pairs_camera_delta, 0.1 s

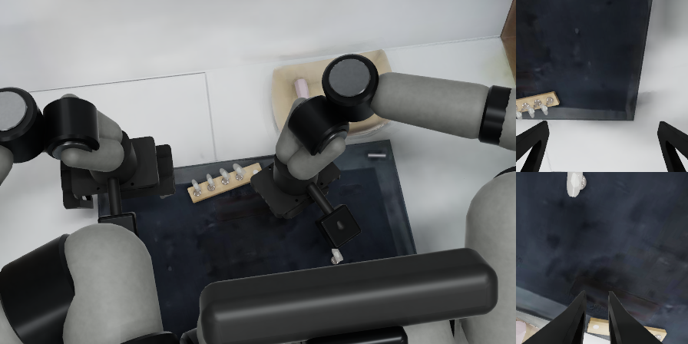R 48 46 1085, 0 45 89, -81 52 -26, 17. L -172 30 1020, 1 43 90, -99 14 -6, 89. Camera 1060, 0 -44 -90

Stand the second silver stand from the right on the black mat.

R: position x=-53 y=-43 z=+13 rotation rx=+0.4 ry=-3.6 rz=-6.5 grip=+1 | L: position x=+0 y=+0 z=+0
